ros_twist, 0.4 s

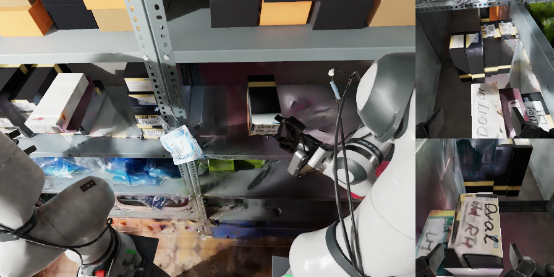R 471 -179 94, 60 80 0, 1 0 100, 89. L 263 618 167, 77 -64 -4, 3 9 -100, 89. Camera -114 -64 796, 57 13 -81, 15 -99 -5

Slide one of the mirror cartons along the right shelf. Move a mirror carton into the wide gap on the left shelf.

right_twist: {linear: {x: 0.000, y: 0.000, z: 0.000}, angular: {x: 0.00, y: 0.00, z: 0.00}}
right_gripper: {position: 0.089}
left_twist: {linear: {x: 0.089, y: 0.010, z: -0.022}, angular: {x: -0.17, y: 0.05, z: -0.05}}
left_gripper: {position: 0.089}
